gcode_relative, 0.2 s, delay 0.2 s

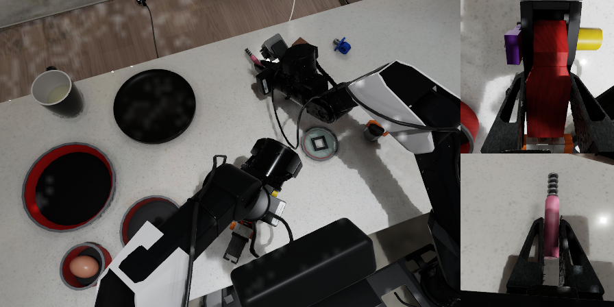R 576 -207 36, 85 16 -50, 18 -98 0, 12. L 263 -37 87, 8 -16 -98, -75 -66 4, 34. Camera 186 51 718, 29 -13 -95, -41 -91 0

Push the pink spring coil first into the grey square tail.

T1 G91 G1 X0.0 Y0.0 Z0.0 A0.0 B0.0 C0.0 S0.0
T2 G91 G1 X9.1 Y15.8 Z6.1 A0.6 B0.7 C7.7 S0.0
